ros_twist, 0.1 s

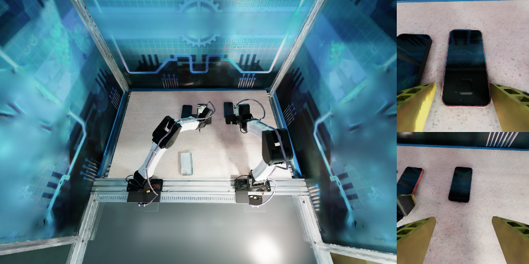R 422 -245 90, 69 8 -72, 11 -99 0, 92. L 477 -20 13, 72 -1 -70, -1 -100 0, 85. Camera -191 -5 972, 50 1 -87, 0 -100 -1

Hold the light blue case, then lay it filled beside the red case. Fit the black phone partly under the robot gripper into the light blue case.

right_twist: {linear: {x: 0.073, y: 0.020, z: -0.024}, angular: {x: 0.02, y: -0.17, z: -0.25}}
right_gripper: {position: 0.093}
left_twist: {linear: {x: -0.057, y: 0.016, z: 0.087}, angular: {x: -0.03, y: -0.03, z: 0.05}}
left_gripper: {position: 0.085}
